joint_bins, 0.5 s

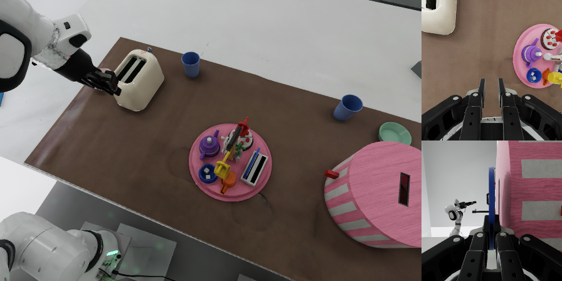R joints -30 41 -34 -89 77 48 -49, 492 -658 202, 27 96 -3, -1 -3 -100, 7. L joints -9 -36 9 -128 -8 108 -2, 428 399 346, 25 -22 -94, 6 -97 24, 21. Camera 151 -4 859, 40 16 -90, 36 -93 -1

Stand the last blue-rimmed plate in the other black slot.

175 67 121 103 83 170 162 0 128 128 128 128 128 128 128 60
